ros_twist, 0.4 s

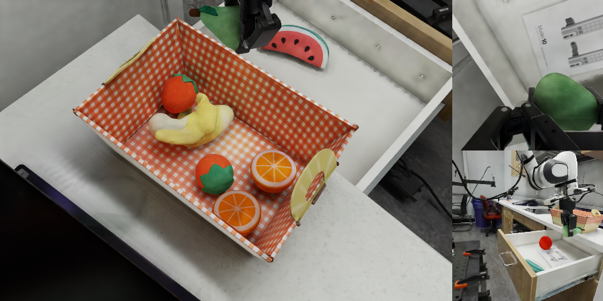R 603 -75 18, 12 -14 -98, 36 93 -9, 55. Camera 921 239 519, -32 -32 -89, -74 67 2

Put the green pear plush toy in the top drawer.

twist: {linear: {x: -0.005, y: -0.008, z: -0.207}, angular: {x: -0.10, y: 0.01, z: 0.05}}
gripper: {position: 0.015}
